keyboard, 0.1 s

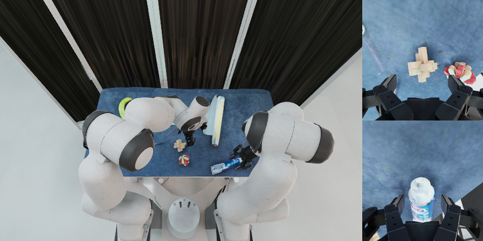R 309 1117 349, -53 82 -19, 34 0 -94, 59. L 5 1037 459, -27 95 -14, 47 0 -88, 85. Camera 1139, 0 87 49, 100 0 0

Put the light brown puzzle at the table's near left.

R> a1 r11 w1 x1 L> a1 f6 s1
